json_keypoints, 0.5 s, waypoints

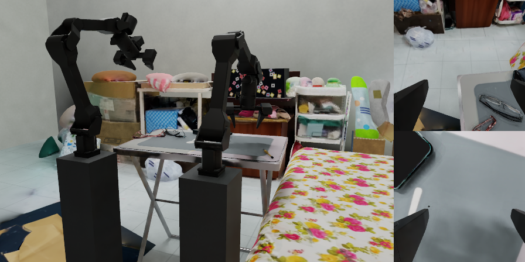R 409 -216 66, 24 11 -97, 37 -93 -1, 86. L 354 227 293, 78 -1 -62, -1 -100 1, 86. Camera -792 -541 294, 89 40 -20, 41 -91 0
{"right": {"points": [380.8, -229.1, 181.8, 389.5, -166.9, 66.7, 428.9, -264.8, 65.2]}, "left": {"points": [260.5, 228.8, 367.7, 354.0, 174.6, 293.4, 354.8, 280.3, 292.5]}}

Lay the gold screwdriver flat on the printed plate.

{"right": {"points": [237.0, -352.8, 165.0, 245.8, -286.4, 52.2, 290.3, -382.5, 48.8]}, "left": {"points": [260.6, 228.8, 367.8, 354.0, 174.4, 293.5, 354.8, 280.4, 292.6]}}
